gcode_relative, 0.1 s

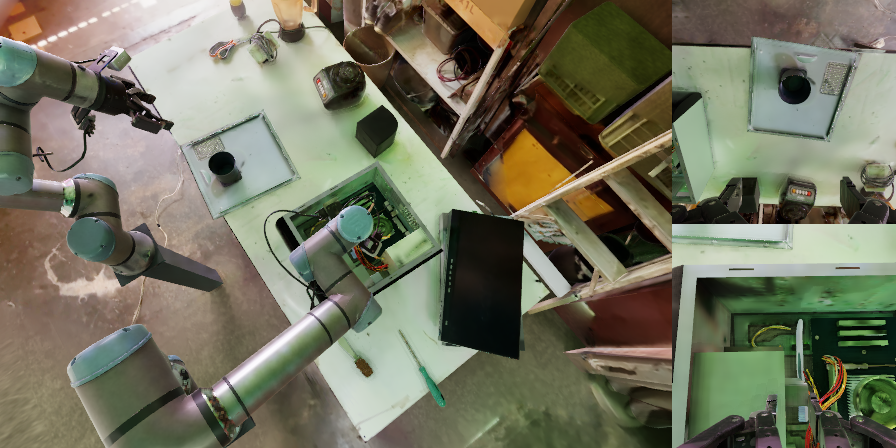R 600 -81 187, 2 18 -98, 100 -6 1, 30. L 375 372 440, 49 1 -87, -3 100 -1, 87. Camera 449 -277 1158, 16 23 -96, 83 -56 0

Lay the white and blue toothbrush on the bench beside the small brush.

T1 G91 G1 X1.4 Y13.2 Z-2.9 A0.4 B0.0 C-0.3 S29.8
